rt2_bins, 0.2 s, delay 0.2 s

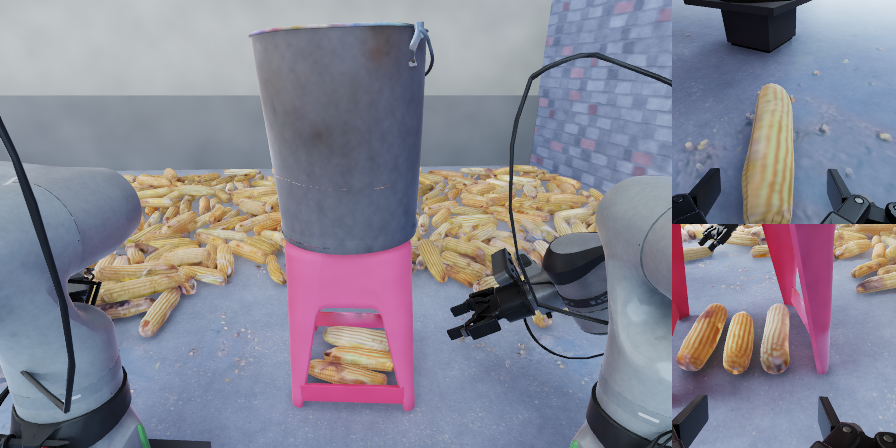R 422 -204 102, 21 82 -53, 97 -25 -1, 88. L 299 565 35, -75 -41 -51, -48 88 0, 88. Camera -415 4 617, 94 4 -33, 4 -100 0

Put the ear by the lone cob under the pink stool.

0 128 128 128 128 128 128 0 128 128 129 128 129 128 59
